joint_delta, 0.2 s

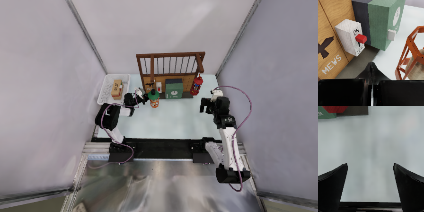R joints 0 42 51 -44 0 0, 237 -305 239, 82 0 -57, 0 -100 0, 82. L joints -14 100 35 64 43 4, 386 101 157, 56 -83 -1, -83 -56 -5, 0. Camera -180 7 961, 50 2 -86, 1 -100 -2

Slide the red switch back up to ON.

R500500500500500500501 L525493495446470506500
